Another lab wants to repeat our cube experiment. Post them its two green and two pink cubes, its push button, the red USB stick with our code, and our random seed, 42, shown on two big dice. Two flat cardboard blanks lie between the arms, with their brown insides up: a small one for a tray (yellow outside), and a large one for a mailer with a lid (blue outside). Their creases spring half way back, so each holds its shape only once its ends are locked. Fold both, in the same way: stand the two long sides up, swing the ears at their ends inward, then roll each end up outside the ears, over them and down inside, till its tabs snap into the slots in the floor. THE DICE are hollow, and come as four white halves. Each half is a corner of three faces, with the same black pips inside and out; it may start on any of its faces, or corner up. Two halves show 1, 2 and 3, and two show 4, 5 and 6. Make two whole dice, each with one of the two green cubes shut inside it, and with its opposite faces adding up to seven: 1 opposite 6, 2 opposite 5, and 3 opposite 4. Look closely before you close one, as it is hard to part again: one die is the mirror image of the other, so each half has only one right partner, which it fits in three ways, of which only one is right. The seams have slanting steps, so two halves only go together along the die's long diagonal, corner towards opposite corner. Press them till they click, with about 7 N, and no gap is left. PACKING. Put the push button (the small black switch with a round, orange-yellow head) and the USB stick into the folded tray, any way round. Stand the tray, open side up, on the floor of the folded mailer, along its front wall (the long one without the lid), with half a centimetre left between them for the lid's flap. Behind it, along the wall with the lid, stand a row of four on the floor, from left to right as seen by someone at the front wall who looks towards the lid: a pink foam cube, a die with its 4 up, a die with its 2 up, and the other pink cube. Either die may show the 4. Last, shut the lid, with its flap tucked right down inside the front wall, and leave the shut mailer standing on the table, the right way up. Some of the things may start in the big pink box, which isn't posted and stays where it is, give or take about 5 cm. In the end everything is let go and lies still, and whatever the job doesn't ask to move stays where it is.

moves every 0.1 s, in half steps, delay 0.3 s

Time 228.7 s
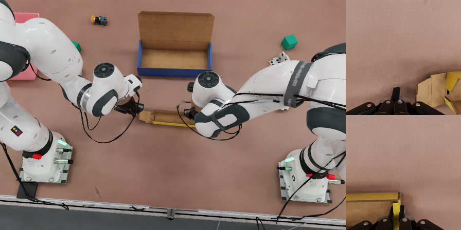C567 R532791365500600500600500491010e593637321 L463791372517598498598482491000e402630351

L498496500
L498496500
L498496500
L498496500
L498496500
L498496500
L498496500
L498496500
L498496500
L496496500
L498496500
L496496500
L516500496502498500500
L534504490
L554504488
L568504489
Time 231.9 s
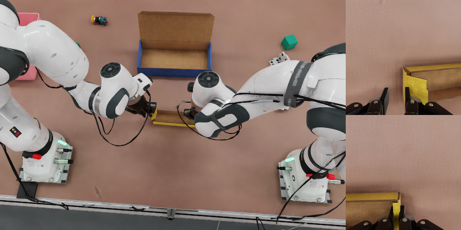C567 R532791365501600500600499491010e593637321 L478785369528596498596472492026e404630349

L496506500
L496506500
L498506500
L500504500
L500504500
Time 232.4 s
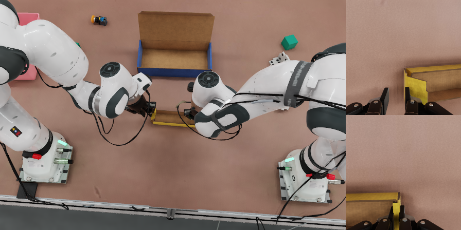C567 R532791365501600500600499491010e593637321 L477785370528596498596472492026e404630349

L502504500
L502504500
L502504500
L502504500
L502504500
L502504500
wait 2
L504500502
L504500502
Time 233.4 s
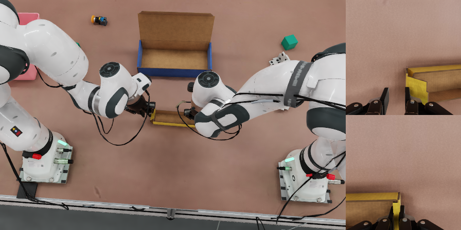C567 R532791365501600500600499491010e593637321 L477785370527596497596473492026e404630349

L504498502
L504498502
L504498502
L504498502
L504500502
L510504502500500498507
L514508500500502498507
L522512498500500500507
L530514496
L532514496
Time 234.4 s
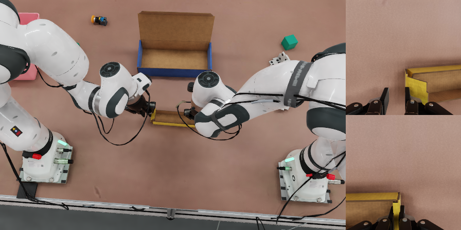C567 R532791365501600500600499491010e593637321 L477785370528596498596472492030e404631350

L532514494
L528510492
L526508490
L522504492500498502495
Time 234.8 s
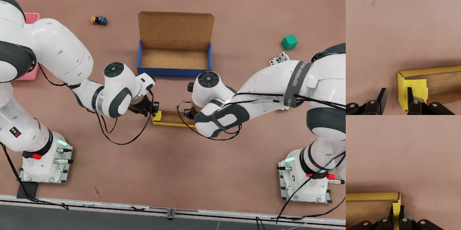C567 R532791365501600500600499491010e593637321 L481786370528596497595472490034e406632351

L520500492500498500495
L512498492500496504492
L506498492500496510500
L502500492500496520494
